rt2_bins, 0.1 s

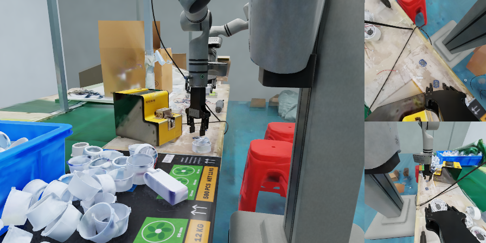R 228 -229 120, 1 76 -65, 100 -1 0, 50. L 215 58 30, 0 0 -100, -80 60 0, 39. Camera 105 845 274, 19 -95 -26, -98 -20 0

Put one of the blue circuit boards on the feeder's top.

0 128 129 128 128 128 128 96 128 128 128 128 128 128 102
